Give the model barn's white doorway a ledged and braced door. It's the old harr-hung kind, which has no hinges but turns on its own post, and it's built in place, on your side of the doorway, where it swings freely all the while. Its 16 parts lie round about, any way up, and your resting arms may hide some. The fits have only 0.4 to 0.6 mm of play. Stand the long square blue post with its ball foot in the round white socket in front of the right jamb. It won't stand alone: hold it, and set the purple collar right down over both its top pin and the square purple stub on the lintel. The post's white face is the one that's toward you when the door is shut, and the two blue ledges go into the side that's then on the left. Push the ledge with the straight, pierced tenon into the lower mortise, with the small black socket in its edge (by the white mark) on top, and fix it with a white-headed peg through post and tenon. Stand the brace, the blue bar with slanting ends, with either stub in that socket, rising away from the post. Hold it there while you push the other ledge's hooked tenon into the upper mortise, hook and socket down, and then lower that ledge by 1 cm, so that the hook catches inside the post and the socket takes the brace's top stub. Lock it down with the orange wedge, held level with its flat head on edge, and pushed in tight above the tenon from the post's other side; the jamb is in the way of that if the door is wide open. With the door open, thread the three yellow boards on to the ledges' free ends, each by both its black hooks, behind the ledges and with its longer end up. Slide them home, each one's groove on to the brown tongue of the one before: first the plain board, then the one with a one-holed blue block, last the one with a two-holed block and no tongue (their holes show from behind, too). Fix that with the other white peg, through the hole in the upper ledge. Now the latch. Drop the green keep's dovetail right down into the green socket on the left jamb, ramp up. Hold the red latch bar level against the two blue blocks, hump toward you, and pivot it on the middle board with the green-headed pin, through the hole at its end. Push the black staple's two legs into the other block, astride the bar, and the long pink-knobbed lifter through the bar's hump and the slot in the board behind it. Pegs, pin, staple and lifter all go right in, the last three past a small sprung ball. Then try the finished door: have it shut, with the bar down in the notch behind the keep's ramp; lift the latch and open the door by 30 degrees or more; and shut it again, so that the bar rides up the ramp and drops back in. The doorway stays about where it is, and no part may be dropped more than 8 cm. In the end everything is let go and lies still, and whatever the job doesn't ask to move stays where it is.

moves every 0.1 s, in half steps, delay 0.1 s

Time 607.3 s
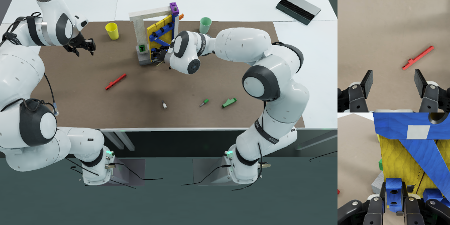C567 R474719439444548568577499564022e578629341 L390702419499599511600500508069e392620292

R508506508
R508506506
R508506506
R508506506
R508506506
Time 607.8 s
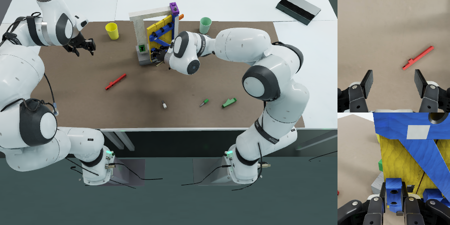C567 R474719440445548568577499563022e578629341 L390702419499599511600500508069e392620292

R508506506
R494508519500514500490
R483508532500528500490
R475510546500538500490
R474510552500542500490
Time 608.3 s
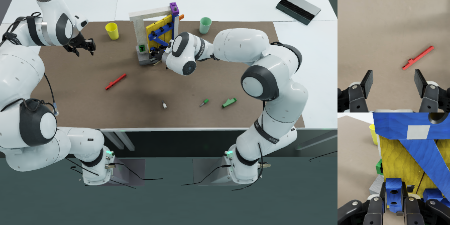C567 R472719442450548572582499557022e576630341 L390702419499599511600500508069e392620292

R477508551500540500490
R481508551500534500490
R487508538498522499490
R490508535500520500490
R493508534500518500490
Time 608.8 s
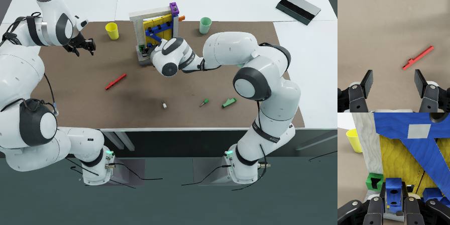C567 R468719449468548582593499537022e571632343 L390702419499599511600500508069e392620292

R493508527500516500490
R496508526500514500490
R496508524500514500490
R496508524500514500490
R496508524500514500490
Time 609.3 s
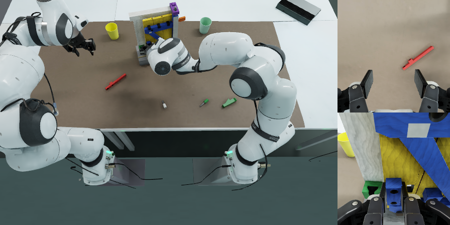C567 R467719453476548584596499528022e568635345 L390702419499599511600500508069e392620292

R496508524500514500490
R496508524500514500490
R498508521500512500490
R500508515500508500490
R500508511
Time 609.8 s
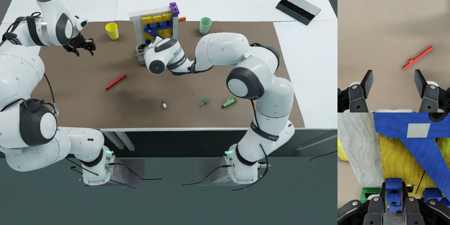C567 R466719455481548586598499522022e567636346 L390702419499599511600500508069e392620292

R501508507
R501508507
R501508507
R501508507
R501508507
R501508507
R501508507
R501508507
R501508507
R501508507
R501504503
R500500500500500500490
R500500500500500500514
R500502500500500500513
R500502500500500500513
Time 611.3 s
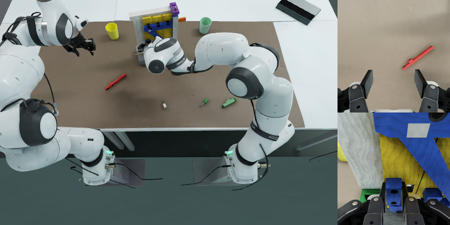C567 R467719456482548586598499521029e566636346 L390702419499599511600500508069e392620292

R494500498499500502506
R490496494
R490496494
R490496494
R490496494
R490496494
R490496494
R490496494
R490496494
R490496494
R490496494
R490496494
R490496494
R490496494
R490496494
R490496494
R490496494
R490496494
R490496494
R490496494
R490496494
R495484470
R501470446
R505458424
R509444404
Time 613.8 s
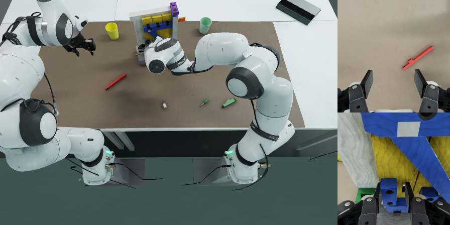C567 R468719455483549585598499520035e567635345 L390702419499599511600500508069e392620292

R507444416
R501446435
R502464427499494502500
R504480413496494500500
R508490397491492501500
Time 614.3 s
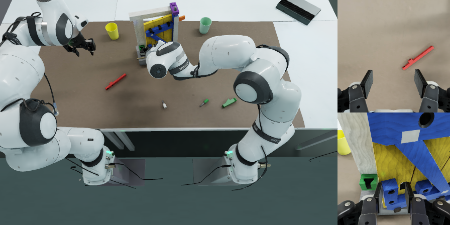C567 R472718445484551584598498520035e571630338 L390702419499599511600500508069e392620292

R503488408493492501500
R500488400492490503500
R497492393490488502500
R496498379486486503500
R488492398490486504500
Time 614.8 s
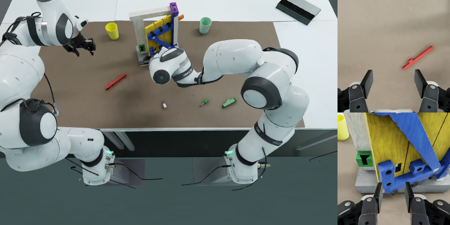C567 R477722432486558580598496520035e574626332 L390702419499599511600500508069e392620292

R491490397490486504500
R492492393490486504500
R495498381487486505500
R489490400491488507500
R491490397491488505500
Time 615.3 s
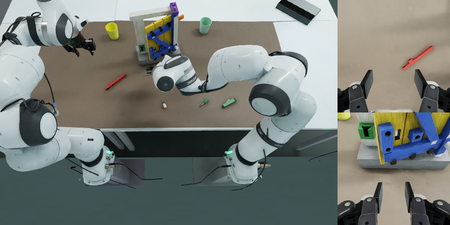C567 R481727418486564575597496522035e577623325 L390702419499599511600500508069e392620292

R492492393490486504500
R493496382487486505500
R488490400491486507500
R490488398491486507500
R492492393489486506500
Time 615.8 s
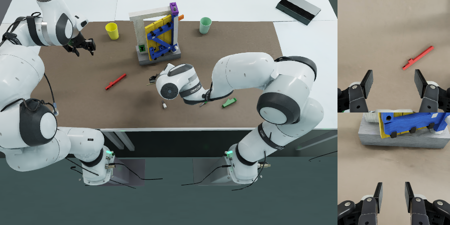C567 R485731406486570570597495525035e580621319 L390702419499599511600500508069e392620292

R494496383487486505500
R489490402491488507500
R489492400492488508500
R490498398491488507500
R490506394488486508500
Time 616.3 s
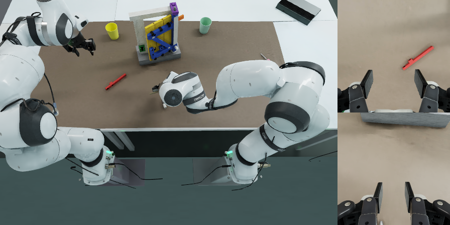C567 R489736392486576563596495527035e583620313 L390702419499599511600500508069e392620292

R486498408490486509500
R485496416492488510500
R483492426494488508500
R480492429496488509500
R476490432496488509500
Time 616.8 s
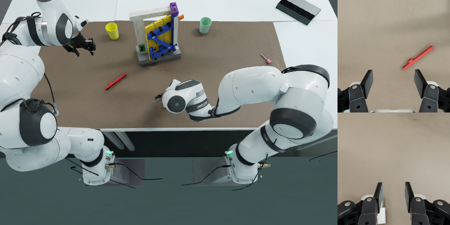C567 R492741383486580558596495529035e585619310 L390702419499599511600500508069e392620292

R476486438495490511500
R474482444495490511500
R472480447497490512500
R472478452497490512500
R472478452497490512500
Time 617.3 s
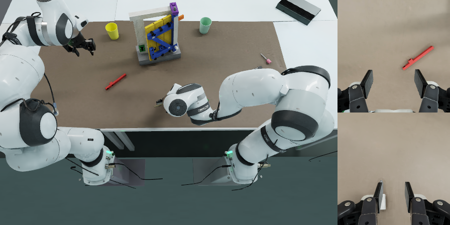C567 R493745377487582555595495530035e585619309 L390702419499599511600500508069e392620292

R471478449497490512500
R471474455500490511500
R469472459502490512500
R468470463502490512500
R466468467502492512500
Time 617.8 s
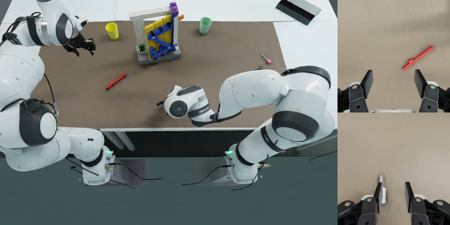C567 R494746375487583554595495531035e585619308 L390702419499599511600500508069e392620292

R466468467502492512500
R466468467502492512500
R473470471502494512500
R485480483501496509500
R497490492
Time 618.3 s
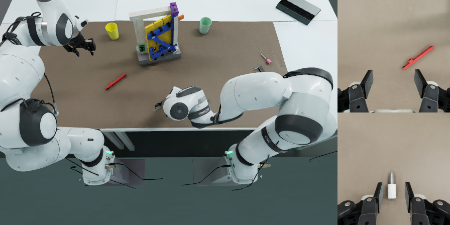C567 R489742371481582554594499535035e587619306 L390702419499599511600500508069e392620292

hold
R502506501
R499508502
R497506501
R496506500
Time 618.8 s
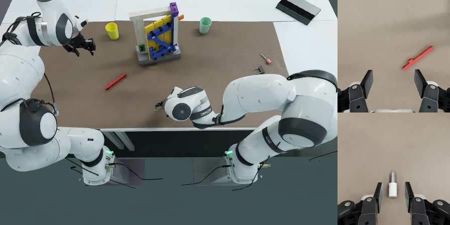C567 R490742371480582554594500535035e588619304 L390702419499599511600500508069e392620292

R496506500
R496506500
R496506500
R496506500
R496506500
R496528500
R495544502
R495552502
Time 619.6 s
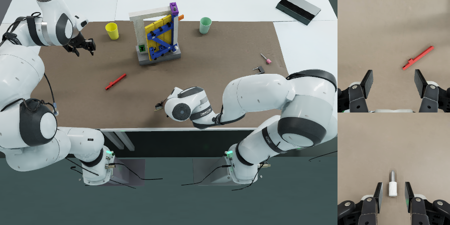C567 R491743371480582554594501534035e587619305 L390702419499599511600500508069e392620292

R491552505
R489542511
R486530514
R485522515
R485516515
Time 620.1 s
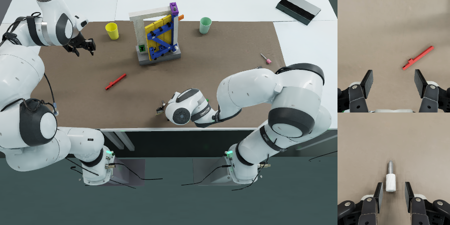C567 R492753369481583553594501533035e582620312 L390702419499599511600500508069e392620292

R485514515
R485514515
R486512514
R488508514
R487502516
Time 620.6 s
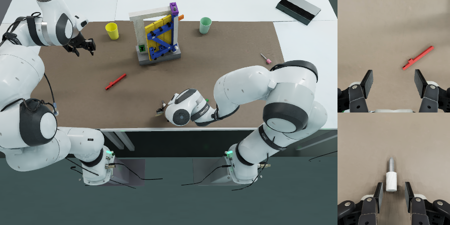C567 R491756369481583552594501534035e580621315 L390702419499599511600500508069e392620292

R487498516
R489494517
R489494517
R489494517
R490496513
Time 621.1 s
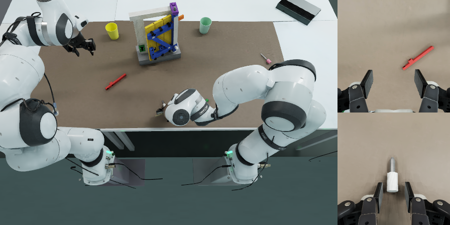C567 R490756370480583553594501534035e579621316 L390702419499599511600500508069e392620292

R494498510
R498500506
hold
hold
hold
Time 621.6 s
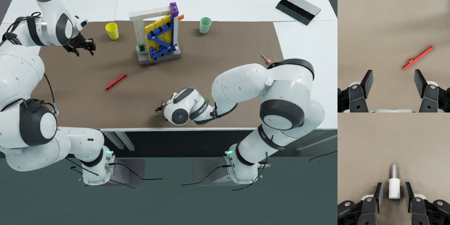C567 R489756371480582553594501535035e579621317 L390702419499599511600500508069e392620292

hold
hold
R503498499501500498465
R503498499501500498465
R501498498500500500467
R501498498500500500483
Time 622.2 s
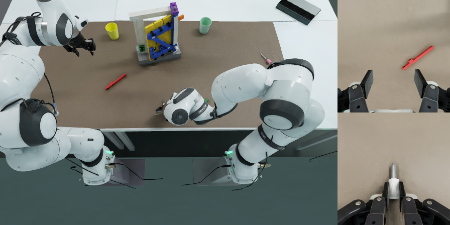C567 R490756371480582554594500534015e579621316 L390702419499599511600500508069e392620292

R501498498500500500485
R501498498500500500485
R501498498500500500485
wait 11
R502470501
R502444501
R501418503
R506400502
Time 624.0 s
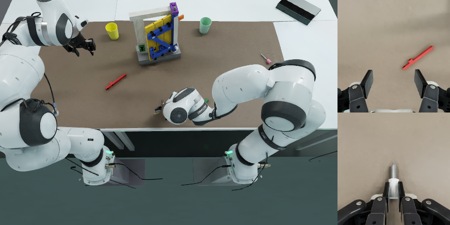C567 R488752371481583553594501533015e581621313 L390702419499599511600500508069e392620292

R512394529506492500490
R521392554508488501490
R524396584509486504490
R522402598508484506490
R518406603507484505490
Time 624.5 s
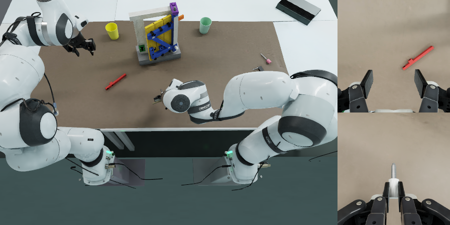C567 R489733380478580556593500537015e589619304 L390702419499599511600500508069e392620292

R513408605507482503490
R506404606507482503490
R501402607509482504490
R499402606509482504490
R499402608509480504490
